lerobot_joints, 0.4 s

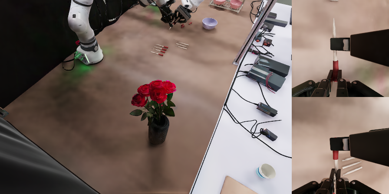R joints 38 29 24 -111 -64 136 17, 391 19 120, 54 0 -84, 84 1 54, 5. L joints -3 48 -48 -90 8 106 41, 400 80 119, -54 -7 -84, -84 1 54, 12. Camera 847 -1140 869, -29 48 -83, 86 51 0
{"right_j1.pos": 38.4, "right_j2.pos": 29.0, "right_j3.pos": 24.1, "right_j4.pos": -110.8, "right_j5.pos": -64.5, "right_j6.pos": 136.0, "right_j7.pos": 17.1, "right_grip.pos": 6, "left_j1.pos": -3.2, "left_j2.pos": 47.7, "left_j3.pos": -47.5, "left_j4.pos": -90.1, "left_j5.pos": 8.2, "left_j6.pos": 105.5, "left_j7.pos": 40.7, "left_grip.pos": 14}

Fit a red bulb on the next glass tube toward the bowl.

{"right_j1.pos": 38.5, "right_j2.pos": 29.3, "right_j3.pos": 24.1, "right_j4.pos": -110.2, "right_j5.pos": -64.6, "right_j6.pos": 136.2, "right_j7.pos": 17.0, "right_grip.pos": 0, "left_j1.pos": -4.0, "left_j2.pos": 49.2, "left_j3.pos": -47.7, "left_j4.pos": -88.2, "left_j5.pos": 7.5, "left_j6.pos": 105.7, "left_j7.pos": 39.8, "left_grip.pos": 0}
